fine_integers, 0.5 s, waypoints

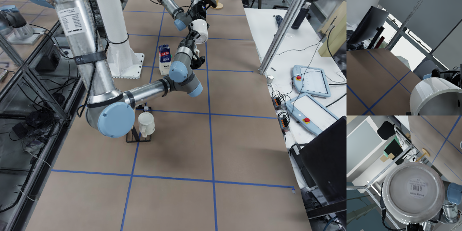R 455 -195 392, 18 98 0, -67 12 -74, 10. L 520 -109 343, 15 -95 -29, -73 -30 61, 7. Camera 413 -1071 916, -3 57 -82, 100 6 0
45505,-19456,39218,-14194,7112,4388,972,52049,-10949,34322,18025,-6775,7054,678

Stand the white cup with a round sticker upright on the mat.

45443,-19402,39213,-14252,7135,4439,3965,51985,-10966,34299,18057,-6726,6946,27
